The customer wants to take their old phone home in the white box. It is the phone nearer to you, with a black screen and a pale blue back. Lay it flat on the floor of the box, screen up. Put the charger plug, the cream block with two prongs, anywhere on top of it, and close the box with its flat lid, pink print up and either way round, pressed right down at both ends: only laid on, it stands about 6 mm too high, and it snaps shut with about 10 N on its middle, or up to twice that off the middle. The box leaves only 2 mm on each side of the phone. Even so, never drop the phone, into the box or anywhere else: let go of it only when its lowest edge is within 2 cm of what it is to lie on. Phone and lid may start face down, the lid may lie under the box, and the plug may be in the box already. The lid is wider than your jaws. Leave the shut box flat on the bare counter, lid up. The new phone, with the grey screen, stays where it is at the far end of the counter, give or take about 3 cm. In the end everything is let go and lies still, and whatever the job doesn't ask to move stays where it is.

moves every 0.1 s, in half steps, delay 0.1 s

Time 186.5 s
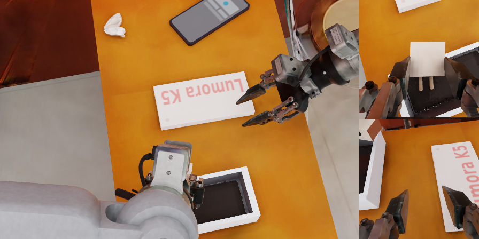C565 R527716352425565484480500598045e624610307 L500713319508585551599500485040e406628282

R521504543502502494500 L522504480
R524506546502500494500 L520504484
R525504551502502494500 L524506481e540478531
R520506541502502494500 L519506483e539464528
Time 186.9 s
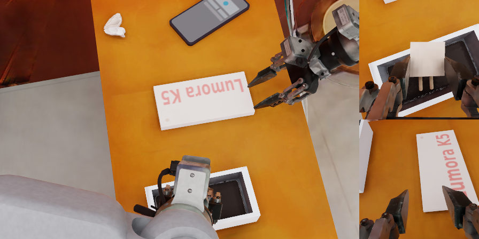C565 R534717362428568486481500598045e621611309 L506714314509586551599499484040e414625289

R512504525 L509500492
R510502520501500496500e496512505 L501502496
R508502520 Le516464510
R508502520 Le521454512
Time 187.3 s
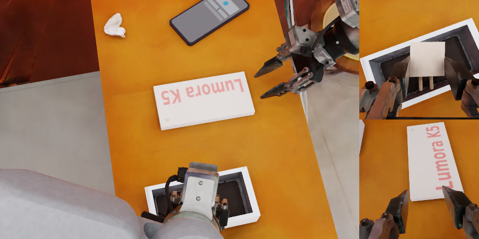C565 R536718367430570486481500598045e619612310 L508715312509586550599499484040e418620292

R509504518 L497496503
R504502514501500498500 L497500501
R504500514
R504500512499500497500 Le517468506
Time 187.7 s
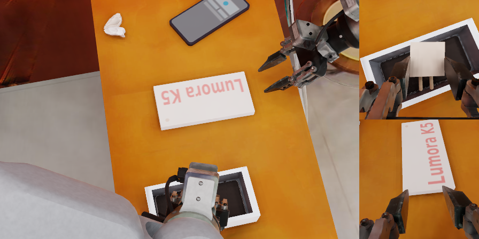C565 R538718370431571487481499598045e618613311 L508714313508586551599500484040e421615294

R504502512 Le521462507
R499500508 L496496505
hold
R496500501
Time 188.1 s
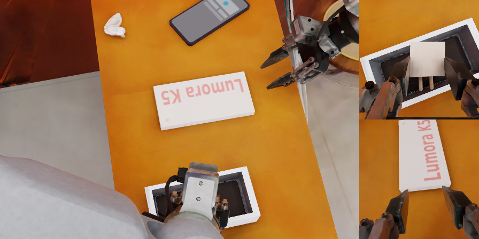C565 R539719371431571487481500598045e617614312 L508714313508586551599500484040e423611294

R496500499
R496500499
R496500501
hold
R496500499
R496498501
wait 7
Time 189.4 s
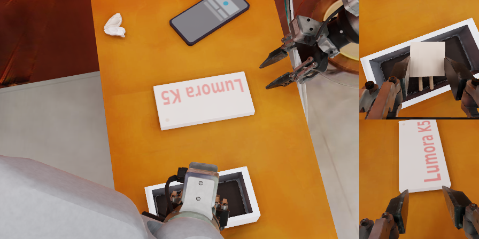C565 R539719371431571486481500598045e617614312 L508714313508586551599500484040e423611294

hold
L502508501
L502516501
L504522499
L503522499
L503518499e514498507
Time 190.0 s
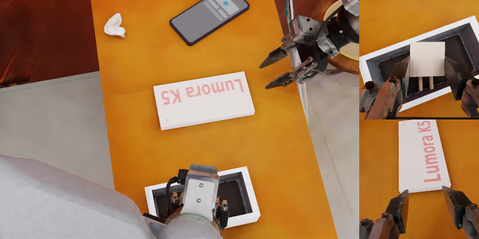C565 R539719371431571486481500598045e617614312 L508717313508586551599500484040e424612295

L503518499e514498507
L501518503
L499520502
L501522498
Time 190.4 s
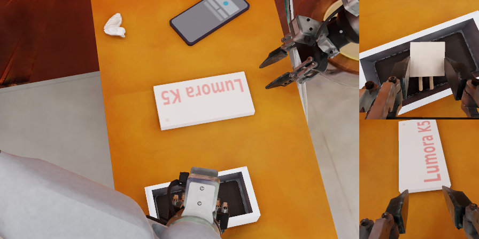C565 R539719371431571486481500598045e617614312 L508721313508585551599500484040e426613296

L501518498
L503516499
L502516501
L503518499
